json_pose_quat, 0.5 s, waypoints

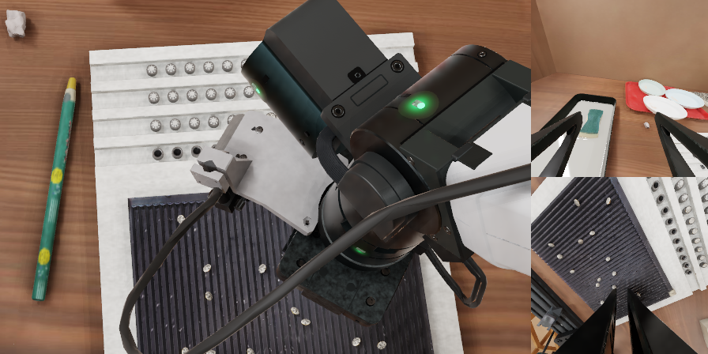R 181 -84 62, 3 9 -100, 89 -45 -2, 15. L 243 265 178, 100 5 -9, 6 -99 11, 95. Camera 4 8 730, 33 -7 -94, 1 -100 7
{"right": {"position": [0.181, -0.084, 0.062], "rotation": [0.030, -0.852, -0.521, -0.033], "gripper": 0.015}, "left": {"position": [0.243, 0.265, 0.178], "rotation": [0.023, 0.735, 0.059, 0.675], "gripper": 0.095}}

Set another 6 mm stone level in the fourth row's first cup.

{"right": {"position": [0.167, -0.082, 0.058], "rotation": [0.001, -0.875, -0.484, -0.005]}, "left": {"rotation": [0.023, 0.734, 0.059, 0.676]}}
